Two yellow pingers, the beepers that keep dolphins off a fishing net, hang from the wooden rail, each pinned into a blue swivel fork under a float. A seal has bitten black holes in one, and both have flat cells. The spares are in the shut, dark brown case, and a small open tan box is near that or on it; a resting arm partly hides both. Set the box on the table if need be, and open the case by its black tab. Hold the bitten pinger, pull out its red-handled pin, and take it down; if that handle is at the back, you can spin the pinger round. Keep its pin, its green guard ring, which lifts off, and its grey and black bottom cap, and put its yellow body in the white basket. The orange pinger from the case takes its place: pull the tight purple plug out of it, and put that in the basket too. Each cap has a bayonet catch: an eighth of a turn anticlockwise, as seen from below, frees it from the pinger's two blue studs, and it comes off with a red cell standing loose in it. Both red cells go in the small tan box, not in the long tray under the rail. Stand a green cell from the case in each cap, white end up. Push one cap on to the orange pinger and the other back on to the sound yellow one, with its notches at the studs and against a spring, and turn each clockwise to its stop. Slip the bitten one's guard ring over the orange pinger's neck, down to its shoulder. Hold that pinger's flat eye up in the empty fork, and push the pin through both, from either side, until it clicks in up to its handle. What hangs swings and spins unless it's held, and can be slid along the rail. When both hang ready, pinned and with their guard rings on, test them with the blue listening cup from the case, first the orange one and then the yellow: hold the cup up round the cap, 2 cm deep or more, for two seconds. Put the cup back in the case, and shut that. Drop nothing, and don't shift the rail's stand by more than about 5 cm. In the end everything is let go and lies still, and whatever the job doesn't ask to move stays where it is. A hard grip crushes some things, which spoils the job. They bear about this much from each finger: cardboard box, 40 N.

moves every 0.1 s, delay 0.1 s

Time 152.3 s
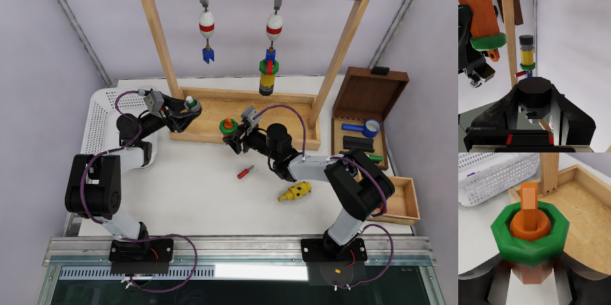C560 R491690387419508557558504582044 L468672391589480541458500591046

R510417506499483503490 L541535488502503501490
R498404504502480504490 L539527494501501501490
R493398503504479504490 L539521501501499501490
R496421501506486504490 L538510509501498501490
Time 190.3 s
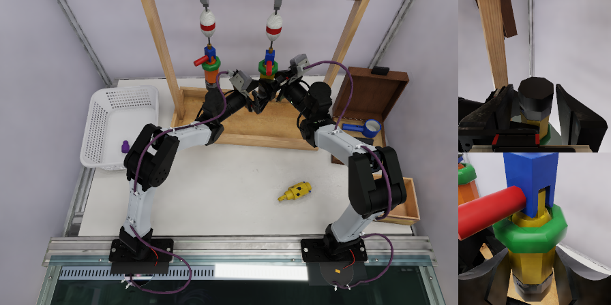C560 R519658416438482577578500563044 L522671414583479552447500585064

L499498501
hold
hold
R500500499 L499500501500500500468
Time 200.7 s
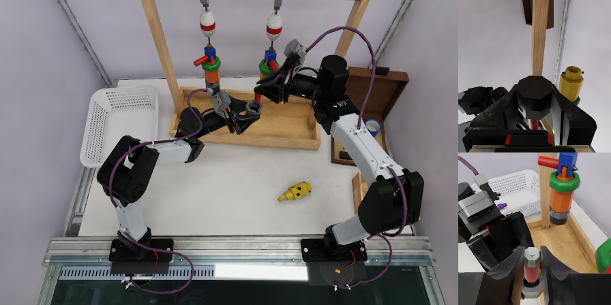C560 R514643390409501541541502591018 L511670390592477531468499595047

R569543464489527489490
R569551466488530487490
R570556470487532486490
R572560471486533485490
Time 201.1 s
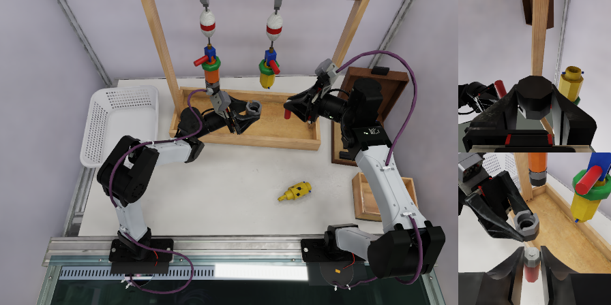C560 R535651377424512564565503576018 L511670390592477531468499595047

R572561470486533484490
R571562467485533484490
R571561466483533483490 L500502500
R570560464481532484490 L500502500
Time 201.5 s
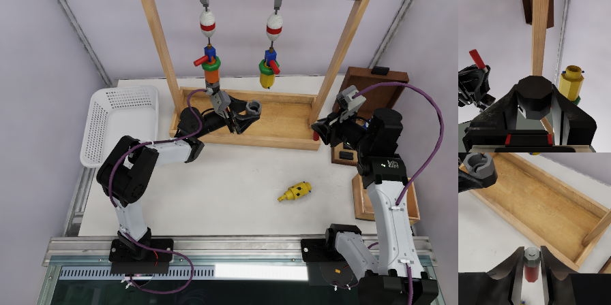C560 R556663368453528584587498549018 L511670390592477531468499595047

R570560464476532484490 L500502500
R570561462473531485490 L500502500
R568562460466530488490 L500502500
R567560457462529490490
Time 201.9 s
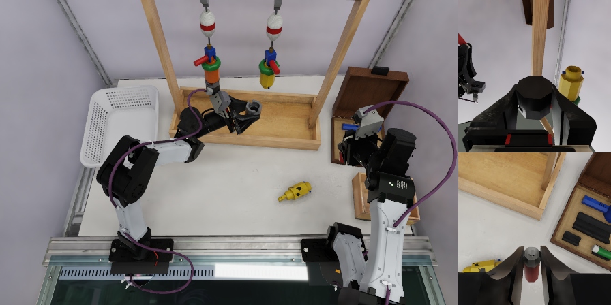C560 R577676358488549586598492518018 L511670390592477531468499595047

R565556456456526495490
R564548457452523499490
R564541463453519503490
R561539466455516506490
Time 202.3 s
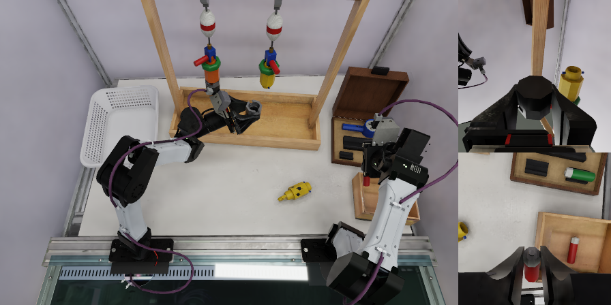C560 R598691348510582556599493493018 L511670390592477531468499595047

R551544476465511506490
R542547484475508505490
R525551491488503502490
R517555499496502500490
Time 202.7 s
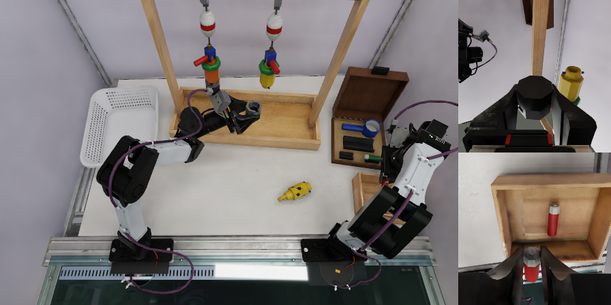C560 R613705343508596526598497483018 L511670390592477531468499595047

R507556499499500500490
R503554498
R500547495498500502490
R496541492497500503490
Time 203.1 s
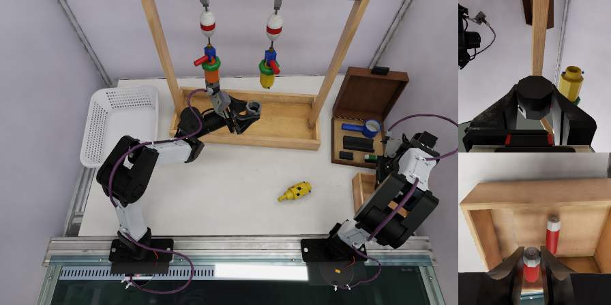C560 R613721342507597523598497483018 L511670390592477531468499595047

R496528492498500503490
R497518493
R498510494
R498508494
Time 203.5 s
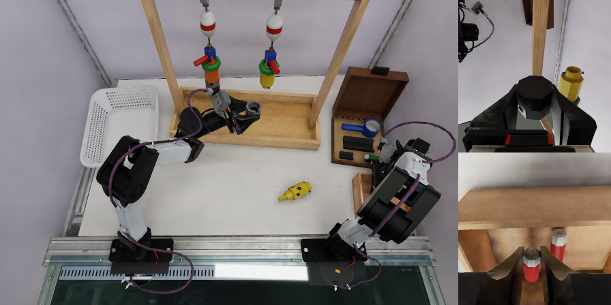C560 R613726342506597523599498483018 L511670390592477531468499595047

R496509492498500503490
R495509492498500503490
R495508493498500503490
R495506495
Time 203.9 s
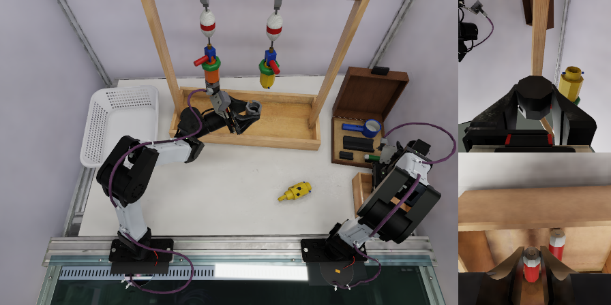C560 R613727341506597522598498483018 L511670390592477531468499595047

R497503498
hold
hold
hold
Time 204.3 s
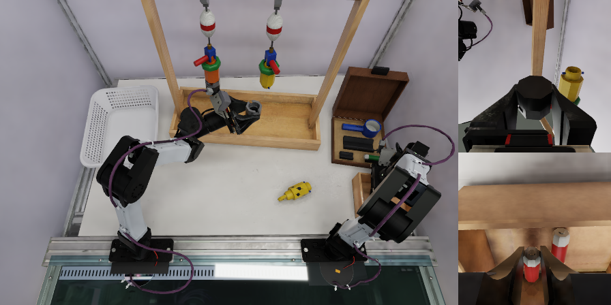C560 R612728340505598521599499483018 L511670390592477531468499595047

R499500501501500501514
R499500501500500501514
R499500501500500500513
hold
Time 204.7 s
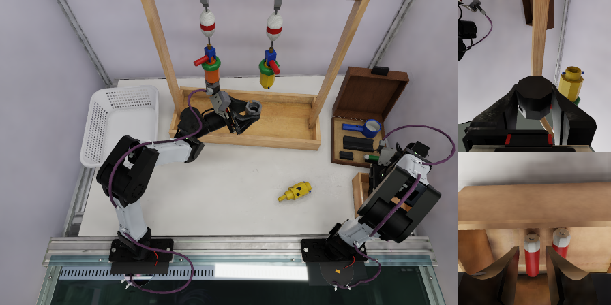C560 R612728340504598521599499483031 L511670390592477531468499595047

hold
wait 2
R494480493498501502500
R487461486495500505500
R489442488496498504500
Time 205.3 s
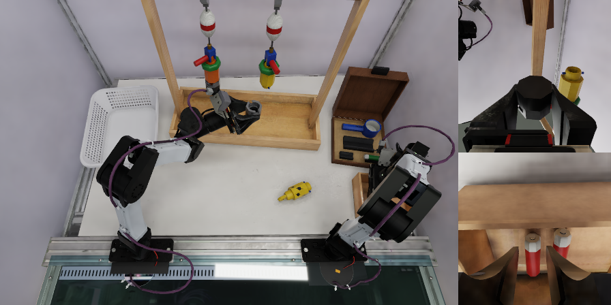C560 R611726339502598519599501483031 L511670390592477531468499595047

R494429495498495501500
R498438507498479500500
R498452515495464501500
R496472529493444502500
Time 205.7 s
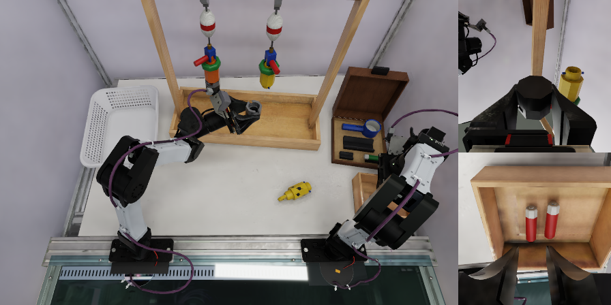C560 R613707342503598521600498495031 L511670390592477531468499595047

R495486540491432502500
R495493544493427502500
R495493546495426502500
R497490547499429502500
